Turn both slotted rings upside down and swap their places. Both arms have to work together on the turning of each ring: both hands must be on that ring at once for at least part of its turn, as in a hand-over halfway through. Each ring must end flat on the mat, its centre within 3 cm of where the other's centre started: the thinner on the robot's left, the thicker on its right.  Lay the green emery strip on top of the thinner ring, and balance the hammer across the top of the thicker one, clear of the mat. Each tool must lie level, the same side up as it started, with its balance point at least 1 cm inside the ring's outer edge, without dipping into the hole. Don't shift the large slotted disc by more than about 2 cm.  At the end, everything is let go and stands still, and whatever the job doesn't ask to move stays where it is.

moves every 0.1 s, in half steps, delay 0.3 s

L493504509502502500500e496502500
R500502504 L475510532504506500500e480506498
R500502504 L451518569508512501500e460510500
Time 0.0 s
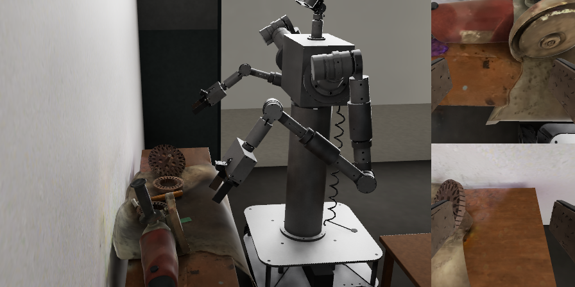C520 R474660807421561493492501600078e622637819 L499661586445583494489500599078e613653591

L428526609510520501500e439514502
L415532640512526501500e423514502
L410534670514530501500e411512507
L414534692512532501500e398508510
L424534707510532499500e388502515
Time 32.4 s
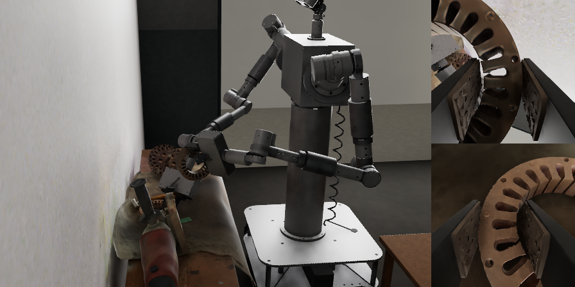C520 R453717656461572442418501557031e531645775 L477646642430516570467406489030e619652601

R502506500
R502506502
R502506502
R504506502
R502506504
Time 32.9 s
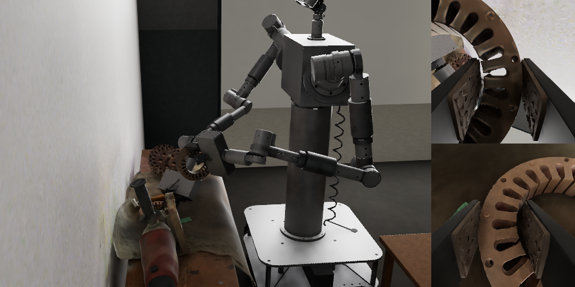C520 R453718656461572442418501557031e531645775 L477646642430516570467406489030e619652601

R502506504
hold
hold
hold
hold
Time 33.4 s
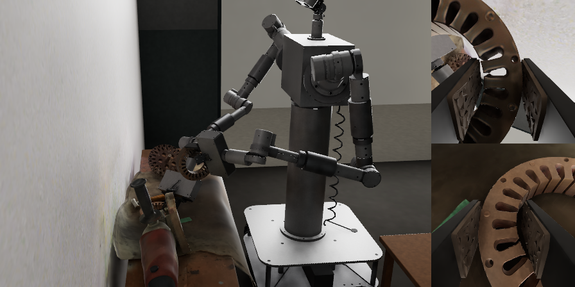C520 R453719656461571441417501556031e532646776 L477646642430516570467406489030e619652601

R500500500502500500524
R500500500500500500524
R500488500500500500516
R502476500
R500454500
R498436500
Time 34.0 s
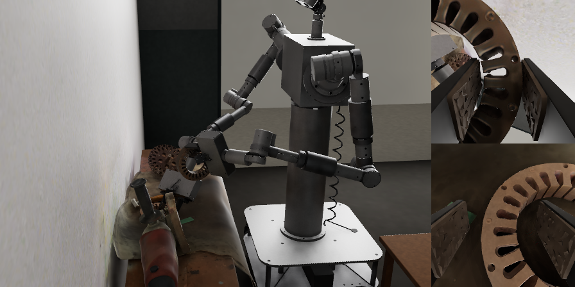C520 R453717655461571441417500556054e531645776 L477646642430516570467406489030e619652601

R498440502
R500446502
R500472502
R500496500
R500502502
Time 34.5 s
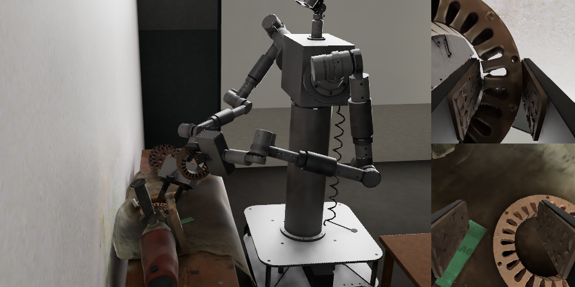C520 R454702655461571441417500556054e531646777 L477646642430516570467406489030e619652601

hold
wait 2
R504502500498502496500e502502500
R516502498491504487500e508504505
R533504495484508476500e513508509
R547504495479512468500e521512512
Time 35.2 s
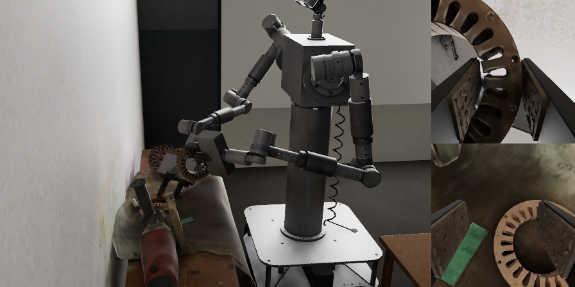C520 R454701655461571441417500556054e531646778 L477646642430516570467406489030e619652601

R557498494474516459500e527514515
R563492492471518449500e530516517
R565482495468520444500e534516518
R563468494464522442500e538518522
R559458498462522438500e540518522
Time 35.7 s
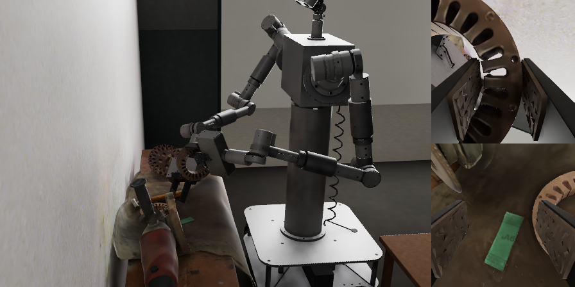C520 R465701654475568432429535561054e536649781 L477646642430516570467406489030e619652601

R548448503460520438500e542516520
R537440510460520440500e542514520
R525434515462520442500e542512520
R514434520463518448500e540510518
R507436525467516454500e537508516
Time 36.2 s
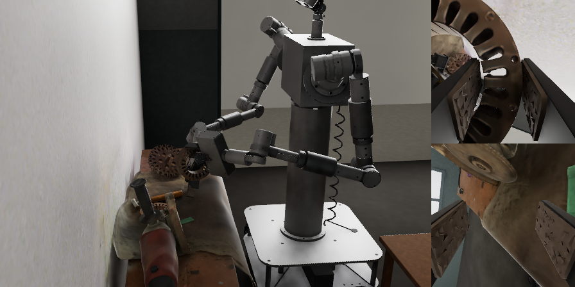C520 R481688653495546411483587546054e547654786 L477646642430516570467406489030e619652601

R501444526470512459500e531506513
R496454524475510467500e525504511
R494464519482508476500e519504508
R497480514489504487500e512502505
R499494506e506500503
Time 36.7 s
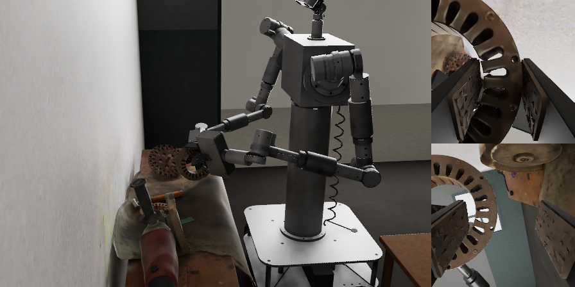C520 R483672659497519402526595517054e556656790 L477646642430516570467406489030e619652601

hold
hold
hold
hold
R501502488500500500506
